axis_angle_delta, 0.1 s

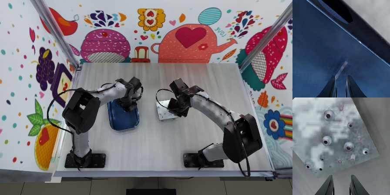R 235 -151 89, 5 19 -98, -37 -91 -20, 20. L 279 103 25, -4 4 -100, -61 -79 -1, 13. Camera -90 0 901, 46 -1 -89, 0 -100 1

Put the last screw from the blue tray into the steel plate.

right position: 0.1 0.0 0.2; rotation: -0.80 -0.59 -0.04 0.4; gripper: 2.0
left position: 0.2 -0.2 0.9; rotation: -0.08 -0.05 -1.00 26.6; gripper: 1.4
